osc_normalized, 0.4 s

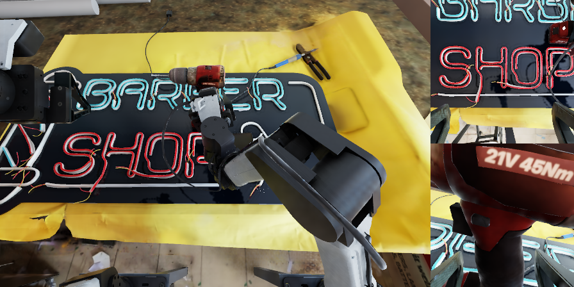R 470 32 123, 100 7 -1, 7 -97 22, 71. L 281 279 311, 47 0 -88, 2 -100 1, 98. Camera 72 13 558, 50 1 -87, 0 -100 -1

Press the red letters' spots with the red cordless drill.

[0.021, 0.007, -0.003, 0.000, 0.009, 0.003, 0.37, 0.000, 0.000, 0.000, 0.000, 0.000, 0.000, -1.00]
